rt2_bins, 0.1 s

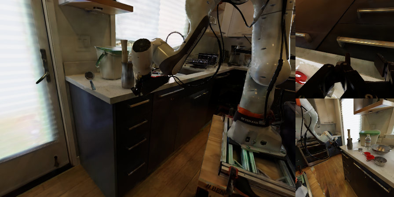R 535 52 0, 28 -56 -78, 47 79 -39, 42. Camera 135 741 267, 44 -83 -35, -87 -49 6

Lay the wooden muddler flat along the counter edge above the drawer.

0 133 132 145 125 117 124 11
